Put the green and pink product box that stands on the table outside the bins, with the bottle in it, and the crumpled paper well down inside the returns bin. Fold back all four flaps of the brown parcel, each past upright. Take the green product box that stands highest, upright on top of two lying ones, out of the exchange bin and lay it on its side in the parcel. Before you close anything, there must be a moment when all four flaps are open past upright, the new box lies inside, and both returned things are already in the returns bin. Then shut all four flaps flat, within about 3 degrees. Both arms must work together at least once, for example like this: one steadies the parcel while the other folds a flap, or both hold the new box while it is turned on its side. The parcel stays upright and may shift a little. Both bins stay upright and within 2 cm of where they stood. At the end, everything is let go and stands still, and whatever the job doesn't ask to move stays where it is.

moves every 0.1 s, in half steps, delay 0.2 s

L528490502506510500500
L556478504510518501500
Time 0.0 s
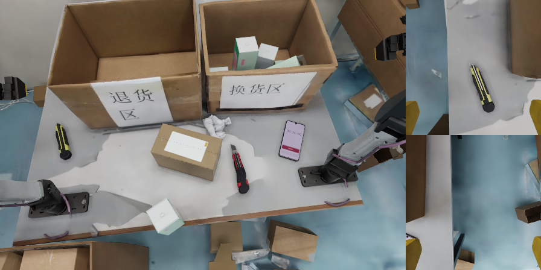C564 R646644388496589545599499510094 L353642358496590542600501508094

L578468504516526501500
L583460496520526502500
L581454490522524500500
L577454490522522498500
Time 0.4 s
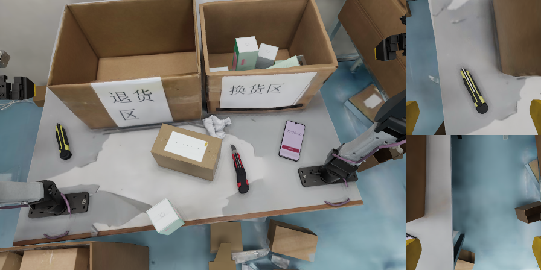C564 R646644388496589545599499510094 L362641359501589545600501496094

L575456486522522498500
L574454482522524496500
L570454479522522496500
L568456473521524494500
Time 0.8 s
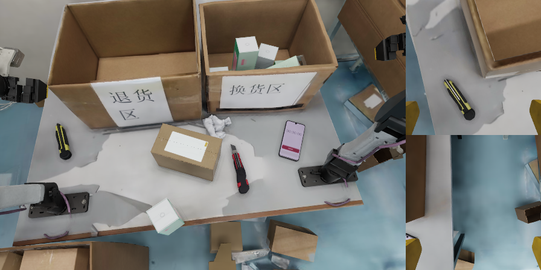C564 R646644388496589545599499510094 L377636357510585552598501480094

L570458471521526492500
L562460473519524491500
L567464469517526491500
L571470467515528493500
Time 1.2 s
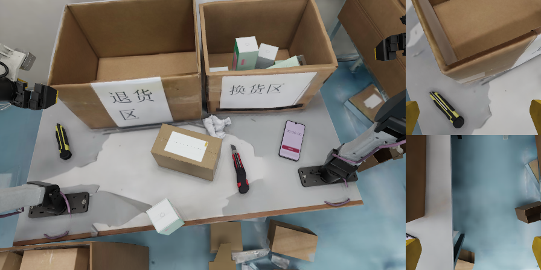C564 R646644388496589545599499510094 L389631352521580556593500464094

L564474471513526493500
L563480469510526495500
L565486467510528495500
L556490472508524495500
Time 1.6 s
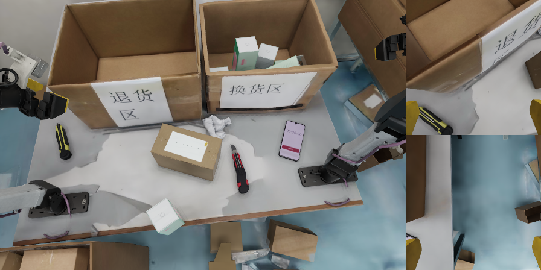C564 R646644388496589545599499510094 L401628346534577554585500447094

L559494466506526496500
L559496462506528496500
L553496466506526496500
L553500460504528496500
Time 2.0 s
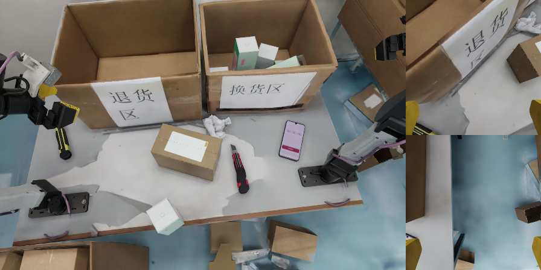C564 R646644388496589545599499510094 L411628339544576549575500434094

L554498454504530496500
L550498456504526496500
L548498449504528496500
L548500448504528496500
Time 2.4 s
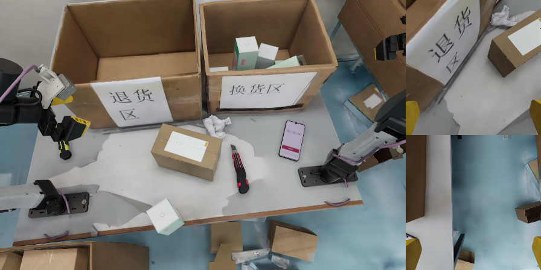C564 R646644388496589545599499510094 L421629331552576540561500421094

L542498451504526496500
L540498447504528496500
L539498441504528494500
L536500443502528496500
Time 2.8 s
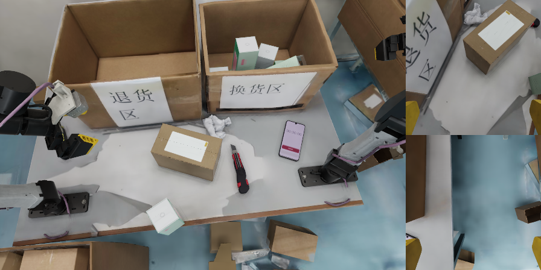C564 R646644388496589545599499510094 L429631322558576529546500411094

L533500438502528496500
L529498440502526494500
L527500440502526494500
L517498461502516494500
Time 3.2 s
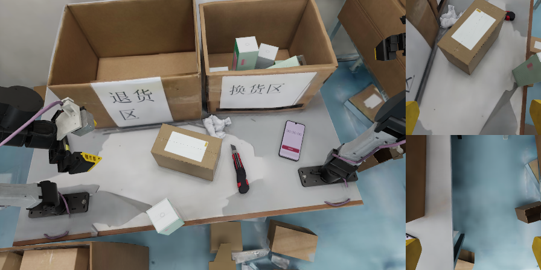C564 R646644388496589545599499510094 L434632311562576519529500404094

L512494471502512494500
L510492475502510494500
L508494471502512494500
L508494475502510494500
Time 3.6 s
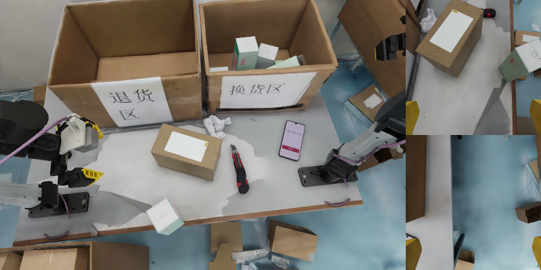C564 R646644388496589545599499510094 L437633303563577511517500402094

L506494480502508494500
L505492482502506494500
L505492484500506494500
L503494484500506494500
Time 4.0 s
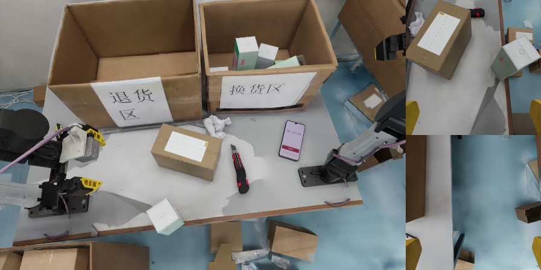C564 R646644388496589545599499510094 L439633299564577507510500401094

L503494486500506494500
L503494488500504494500
L503492492
L502492496
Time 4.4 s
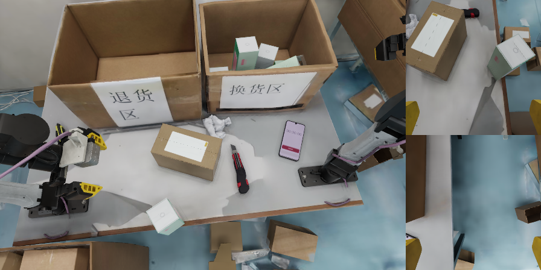C564 R646644388496589545599499510094 L439634296564577504507500400094

L500490498
L500490500
L500490500
L500490500
L500490500
L500490500
L500492500
L500496500
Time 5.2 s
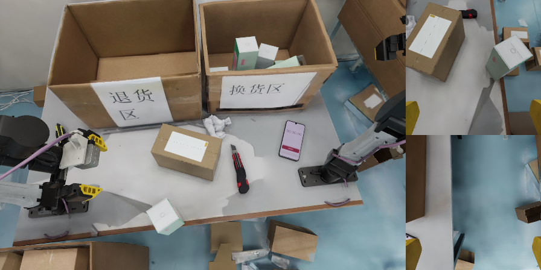C564 R646644388496589545599499510094 L439633295565576504506500400094

hold
hold
hold
hold
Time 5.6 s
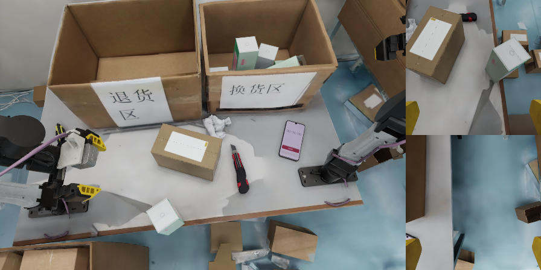C564 R646644388496589545599499510094 L439633295566575504506500400094

L521520492495490510500
L541540483491480517500
L541540485491480515500
L545544485491472515500
L543542483493466514500
L540538481495468512500
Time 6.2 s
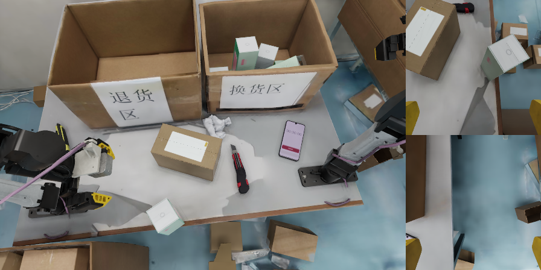C564 R646644388496589545599499510094 L444638291560580504511497401094

L544548475497466514500
L544548475499462510500
L542546471499462508500
L541548467502460506500
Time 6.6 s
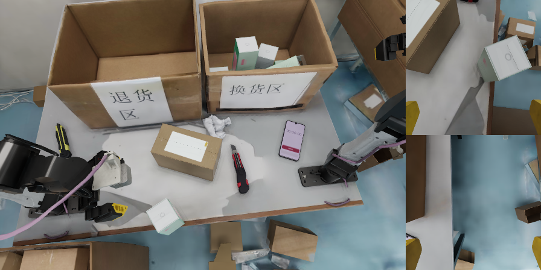C564 R646644388496589545599499510094 L451646286553584509523496403094

L537548467504460504500
L533544466506462502500
L523528482506470498500
L519520487506472496500
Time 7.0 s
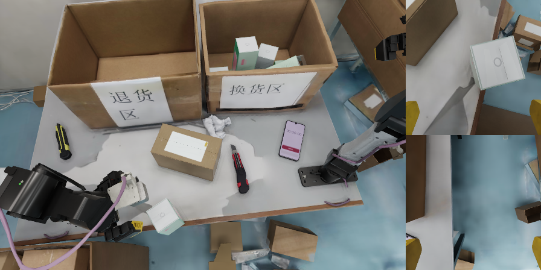C564 R646644388496589545599499510094 L456655277547587516537498407094

L515514489506476494500
L513518487508480497500
L511520487508482499500
L510518495508484499500
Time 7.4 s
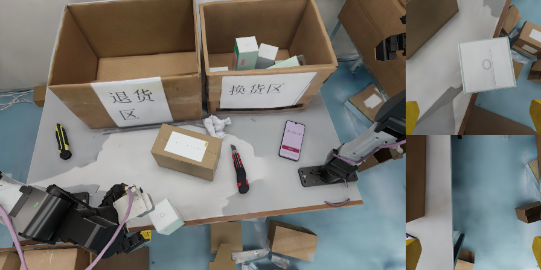C564 R646644388496589545599499510094 L459659273546586522546498411094

L508516499508486501500
L506514498510488501500
L504514498510490503500
L504514496510490503500
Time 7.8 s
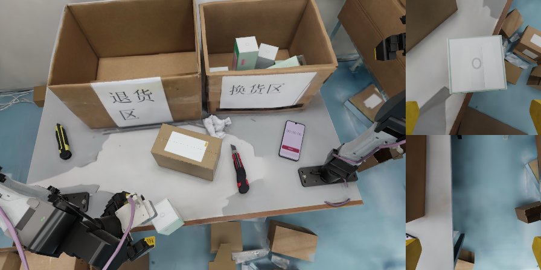C564 R646644388496589545599499510094 L460661270546585526551498414094

L506512500508490503500
L504506504508492503500
L503500508508494501500
L501498510508496501500
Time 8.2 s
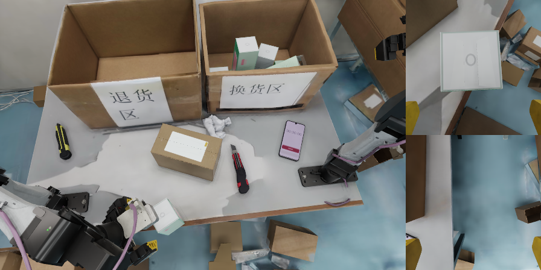C564 R646644388496589545599499510094 L461664268545585528554499416094

L501498508508498503500
L499498510508498503500
L499498510508498503500
L499498510508498503500
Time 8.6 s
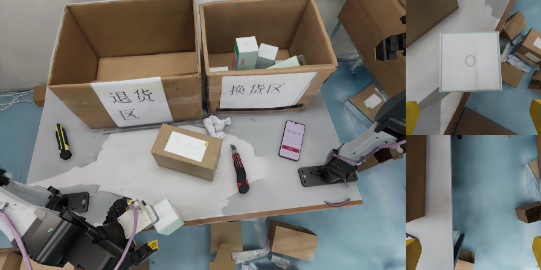C564 R646644388496589545599499510094 L461664267545584529555499416094

L499498508508498503500
L499500508506498502500
L499500508506498504500
L499500510506498504500
L499500510508498505500
L499500510508498505500
L512524521508498505500
L528548532508496505500
L530556532510498507500
L535570539509498509500
L539574537510500507500
L530558528508502507500
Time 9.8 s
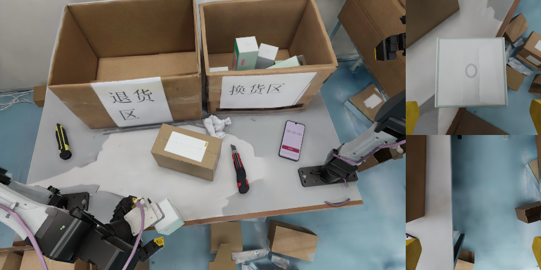C564 R646644388496589545599499510094 L464668270545584530556499417094

L524550524506502506500
L523542518504504504500
L515534515504502506460
L507530513503502508460
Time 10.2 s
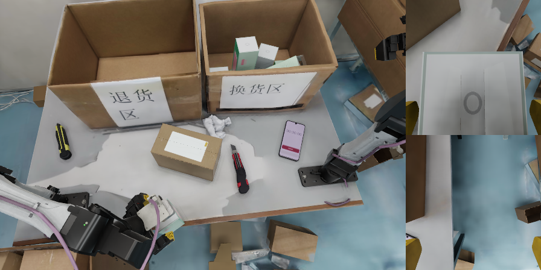C564 R646644388496589545599499510094 L469676273545583532557501418094

L501522508503502508473
L502520506503502508481
L499522508503502508481
L499522508503502508481
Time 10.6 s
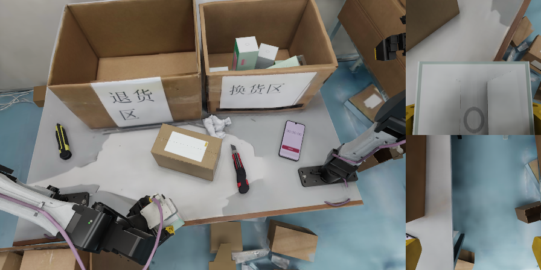C564 R646644388496589545599499510094 L470677274546583532556501417069

L501472508510502501490
L501424508515502491490
L503378518521502482490
L505338535526500470490
